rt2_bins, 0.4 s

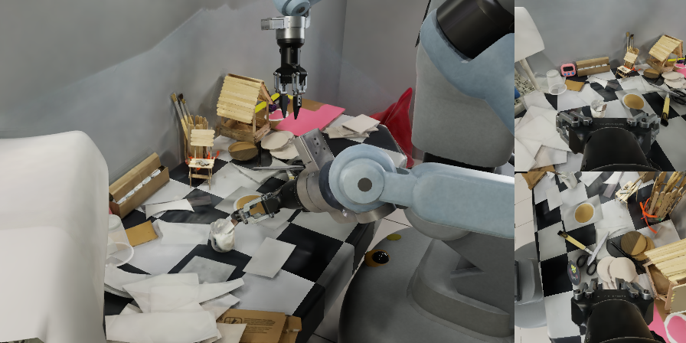R 440 -104 110, -19 31 -93, 94 -22 -27, 38. L 296 320 136, 77 -24 -59, -29 -96 2, 104. Camera -124 1007 713, 43 -73 -53, -86 -51 0

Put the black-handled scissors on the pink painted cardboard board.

0 90 189 119 103 121 74 161 128 128 128 128 128 128 0
